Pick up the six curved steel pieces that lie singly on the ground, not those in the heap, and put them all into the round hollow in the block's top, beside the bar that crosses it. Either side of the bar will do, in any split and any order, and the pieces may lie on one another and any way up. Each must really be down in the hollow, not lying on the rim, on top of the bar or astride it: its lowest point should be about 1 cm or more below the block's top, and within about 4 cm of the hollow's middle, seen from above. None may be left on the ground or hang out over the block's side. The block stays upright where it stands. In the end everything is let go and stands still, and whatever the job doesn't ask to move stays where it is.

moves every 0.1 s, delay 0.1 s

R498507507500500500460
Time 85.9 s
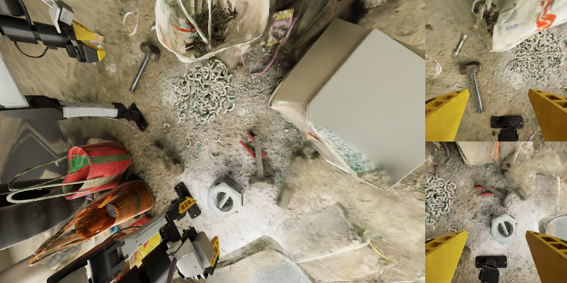C612 R468575201537589528560500420084 L359574342538587531561502421094

R496513514500500500460
R491527527499502502473
R487535535498506504491
R484545542496512509500
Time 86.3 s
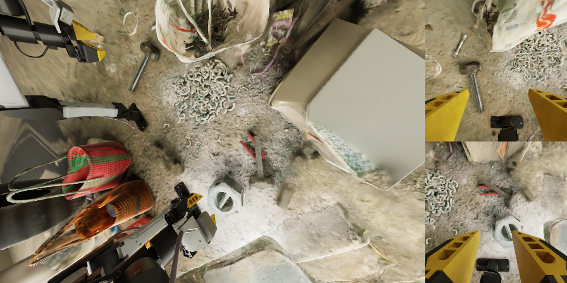C612 R465585212533590528563501422047 L359574342538587531561502421094

R485550545494518512500
R487555548492522515500
R488557549490525517500
R488556549490526517500
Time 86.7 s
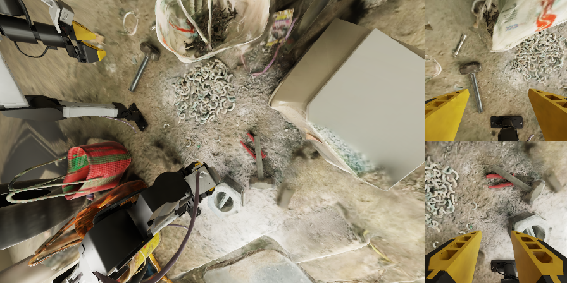C612 R459601227520597515554502416046 L359574342538587531561502421094

R489554551492526516500
R491549547495524512500
R491549544497522511500
R493545533499517509500
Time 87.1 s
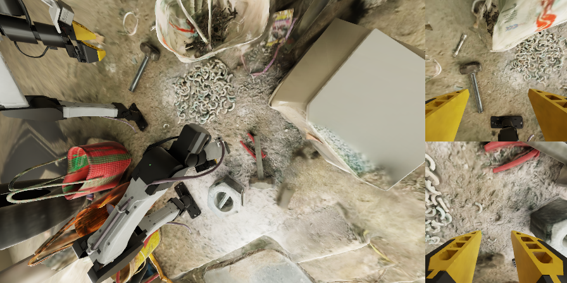C612 R455623241504600499535498406046 L359574342538587531561502421094

R495542525500513507500
R496531515501508504500
R495526507500505502500
R494518502499503502500
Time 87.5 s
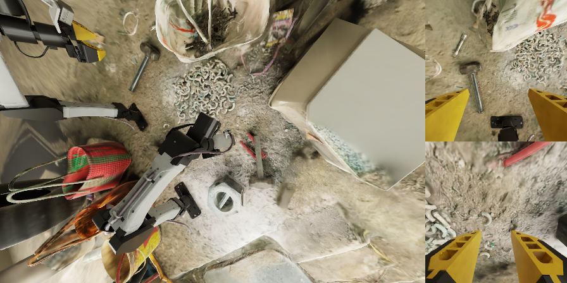C612 R454634247500600500526499403046 L359574342538587531561502421094

R495511501
R497506501
R497505502
R497505502
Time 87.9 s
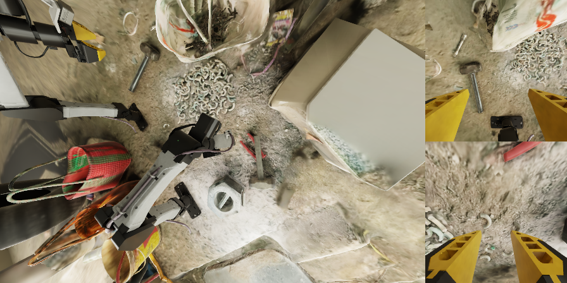C612 R454636247500600499525499403046 L359574342538587531561502421094

R497505502
R497505502
R497505502
R497504501
R498502501
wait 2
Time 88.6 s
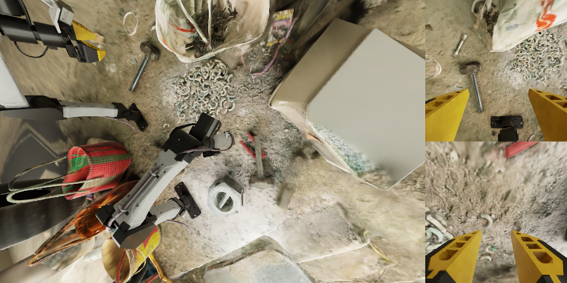C612 R453637247499600499524499403046 L359574342538587531561502421094

hold
R496509505500495500484
R493516509500490500484
R492524507499487501492
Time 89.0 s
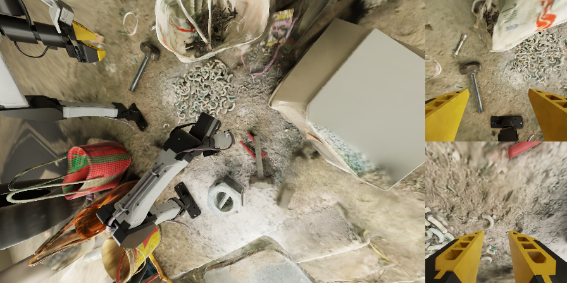C612 R453639249500600500527500404031 L359574342538587531561502421094

R494527503499487501500
R498522499499490501500
R499516498499493500500
R498511496499495500500
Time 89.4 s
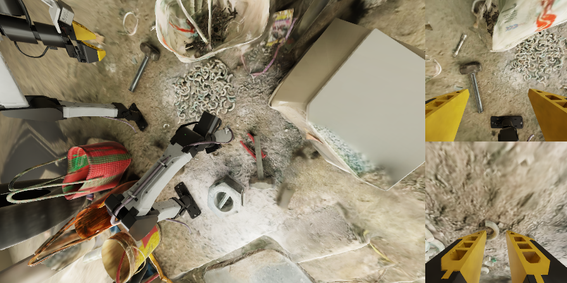C612 R451647250499600499535500406031 L359574342538587531561502421094

R497510494500497500500
R497508494
R497508494498498501500
R497508494498497501500
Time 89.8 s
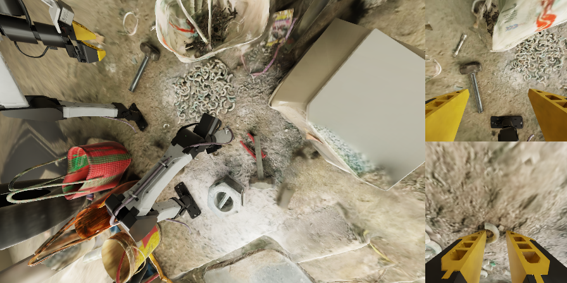C612 R451647250500600501536501407030 L359574342538587531561502421094

R497507494498498501500
R497507494497498501500
R497508494497498501500
R497507494497498501500
R497507494497498501500
R498504496497498501500
R498501498497498501500
R498501499498498501470
R499501501498498501470
R500502499498498500489
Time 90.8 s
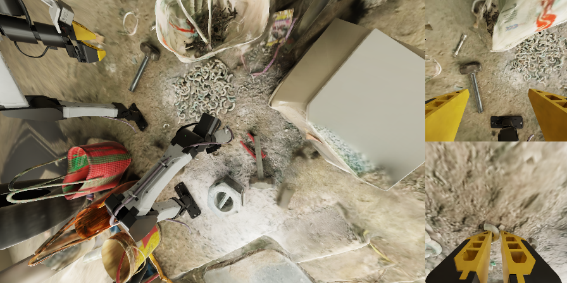C612 R451647250499600501536501407012 L359574342538587531561502421094

R500502500499498500489
R500502499499498500489
R500492499
R499482498
R501459499499495500490
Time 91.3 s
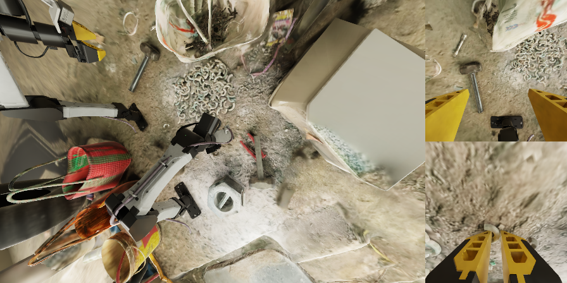C612 R449646248497600496537497407012 L359574342538587531561502421094

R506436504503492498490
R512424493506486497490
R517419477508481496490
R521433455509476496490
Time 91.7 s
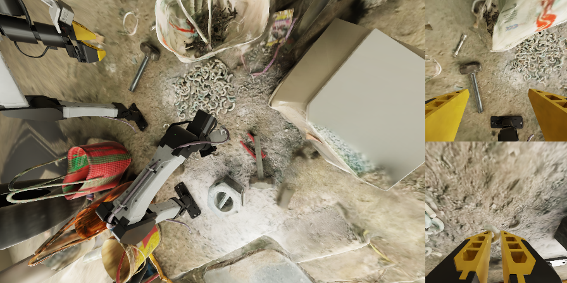C612 R449630243495600492545496411000 L359574342538587531561502421094

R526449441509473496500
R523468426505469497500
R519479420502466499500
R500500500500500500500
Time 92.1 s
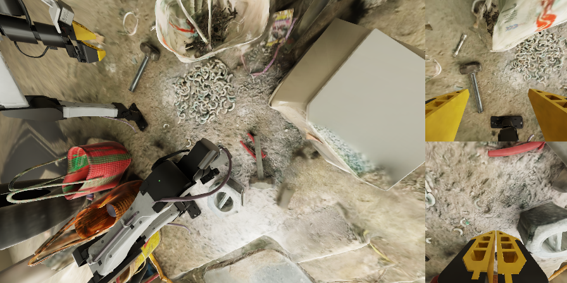C612 R458618222498600499563500422000 L359574342538587531561502421094

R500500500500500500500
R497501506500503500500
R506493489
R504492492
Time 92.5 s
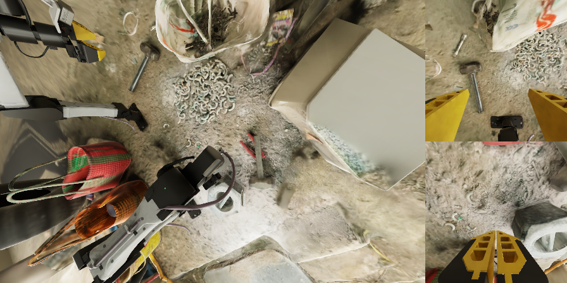C612 R457620223495600497563501422000 L359574342538587531561502421094

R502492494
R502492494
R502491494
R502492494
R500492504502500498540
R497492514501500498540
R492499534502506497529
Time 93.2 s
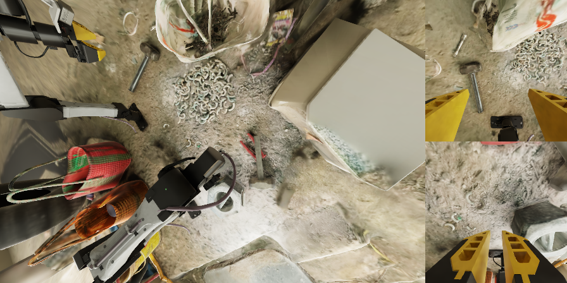C612 R455620225495600497563501422041 L359574342538587531561502421094

R489506553503513495507
R490520547503518495500
R495528535503521495500
R500526516501517497500
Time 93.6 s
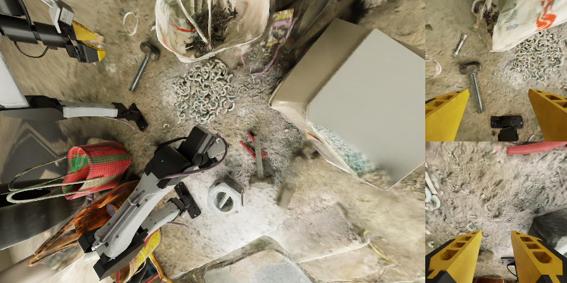C612 R452627240499600502555502416046 L359574342538587531561502421094

R500526501498511499500
R501515497498506499500
R502506497498503498500
R503500498
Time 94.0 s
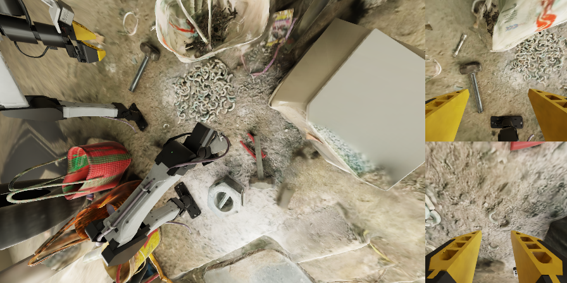C612 R451633241499600501547501412046 L359574342538587531561502421094

R503500498
R503500498
R504500498
R503500498
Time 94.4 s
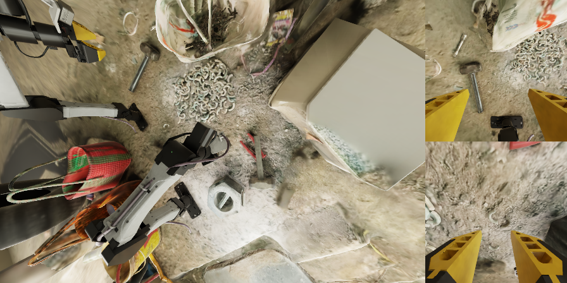C612 R451633241499600501546501411046 L359574342538587531561502421094

R503500498
R503500498
R503500498
R504500498
R503500498
R502500498
R502500499
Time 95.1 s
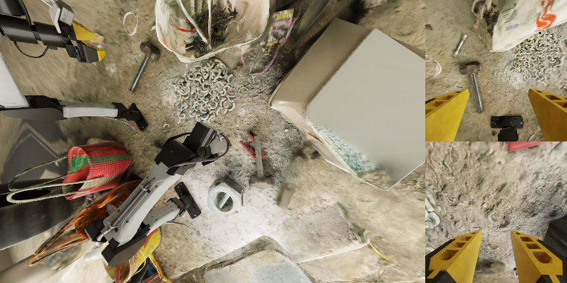C612 R451633241500600500546500411046 L359574342538587531561502421094

R502499499
hold
hold
hold
hold
hold
R501499500
R500500500
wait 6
R494511506500502501484
